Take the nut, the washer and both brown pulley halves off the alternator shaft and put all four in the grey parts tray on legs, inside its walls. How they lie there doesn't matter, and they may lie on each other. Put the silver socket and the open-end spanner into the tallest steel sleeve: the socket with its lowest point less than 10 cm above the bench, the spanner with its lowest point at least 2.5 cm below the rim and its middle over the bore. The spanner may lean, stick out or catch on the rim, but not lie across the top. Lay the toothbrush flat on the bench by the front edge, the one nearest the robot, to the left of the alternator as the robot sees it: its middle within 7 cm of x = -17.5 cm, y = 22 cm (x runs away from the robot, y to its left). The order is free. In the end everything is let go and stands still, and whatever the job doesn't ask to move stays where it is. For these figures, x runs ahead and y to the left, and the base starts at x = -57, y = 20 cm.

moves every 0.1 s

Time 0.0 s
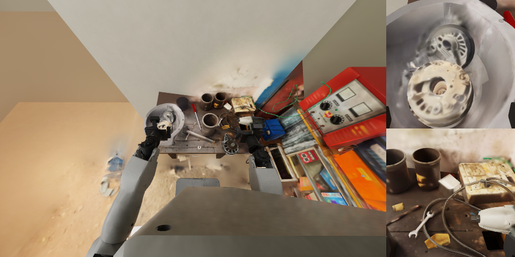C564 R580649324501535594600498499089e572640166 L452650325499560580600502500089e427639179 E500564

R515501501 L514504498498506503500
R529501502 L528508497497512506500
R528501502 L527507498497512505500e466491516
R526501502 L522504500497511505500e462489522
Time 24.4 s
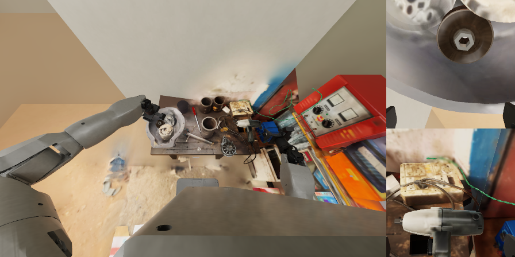C564 R630662322503535594600497498089e593639169 L429672356494597522461519410079e377589255 E500564

L534488478499493496489
L538499475498494496493
L530505477497495497500
L531506478498495497494
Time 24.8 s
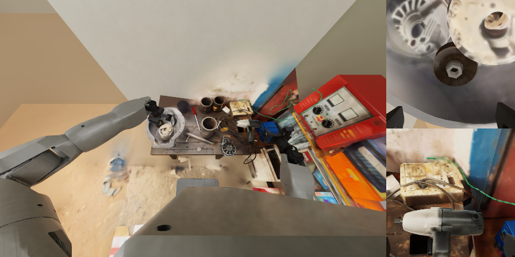C564 R630662322503535594600497498089e593639169 L440669348496598520471518406068e376590254 E500564

L533504478498494497494
L532504479498495497500
L533505479498495497494e508517498
L534506479498494497494e510519498
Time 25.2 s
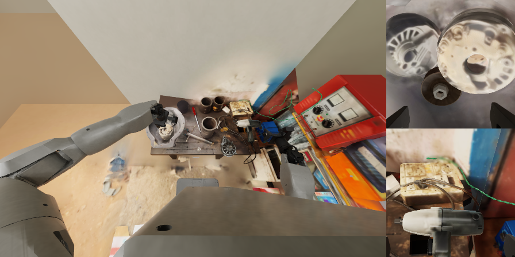C564 R630662322503535594600497498089e593639169 L451669341497598519481518404059e378594254 E500564

L532509479498495497500
L533513477498495497494
L534512478498494497494
L532511481498495497500
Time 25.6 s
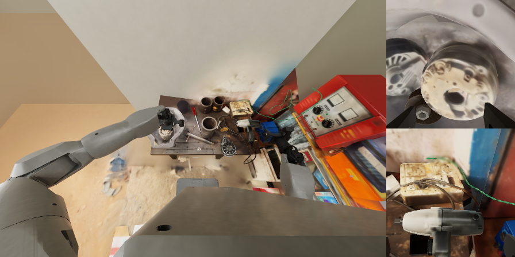C564 R630662322503535594600497498089e593639169 L460672335498598517489517402052e381598253 E500564

L534512481498496496500
L534514481498495496500
L531515480498496497500e517527494
L533516481498496497500e520530492
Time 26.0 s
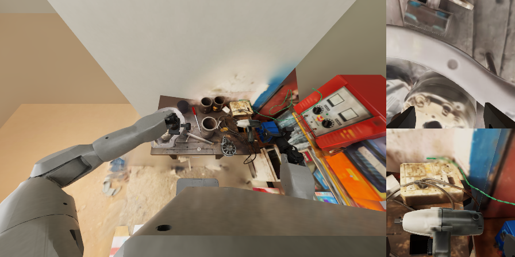C564 R630662322503535594600497498089e593639169 L471676328501599516497516401052e387606252 E500564

L535519480498496497500
L533520478497496497500
L532520481498496497500
L533523482499494497500e544556462
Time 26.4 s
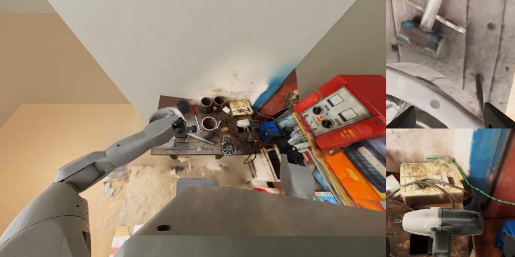C564 R630662322503535594600497498089e593639169 L480679324502599516503516401052e395618247 E500564

L535527476497495497500e548556459
L540532472496494496500e556557455
R500502500 L543535470496493496500e560554453
L541532473496493496500e556545459
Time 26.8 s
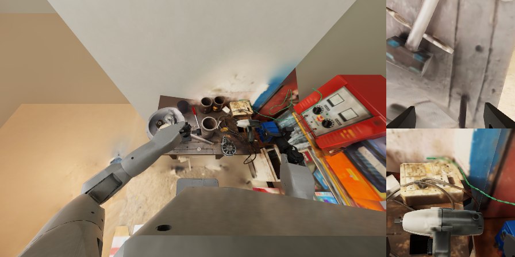C564 R630662322503535594600497498089e593639169 L489686319503599515510515402052e410632235 E500564

L542533473496493495500e556540460
L542533474496494495500e554533462
L535528478496495496500
L531527481497495496500
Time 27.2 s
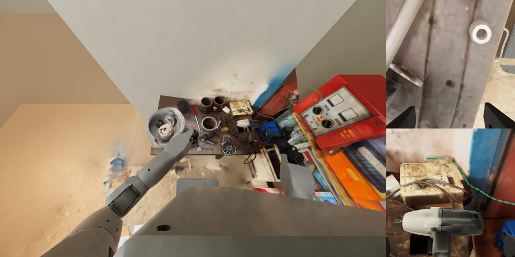C564 R630662322503535594600497498089e593639169 L502697310507599512519510402052e428643222 E500564

L526526488498494497500e542517473
L521524490498494498500e544516472
L525525485496491495500
L524524484495489493500
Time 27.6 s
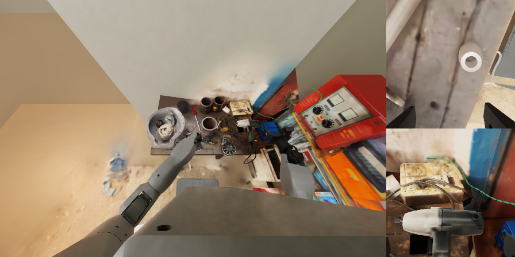C564 R630662322503535594600497498089e593639169 L507704309508599511528509404052e439647214 E500564

L515521490497489494500e543509471
R500502500 L509512494498494497500e537506477
L510511494498495497500
L515512491497495496500
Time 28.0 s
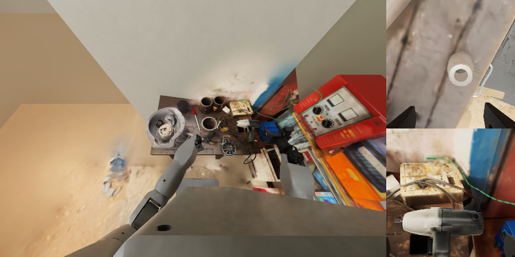C564 R630662322503535594600497498089e593639169 L510710307512599509540504408052e453649205 E500564

L508511496498494496500e534502484
R500502500 L504510499499495498500e537502483
R500502500 L509511495499496497500
L517510491497497495500
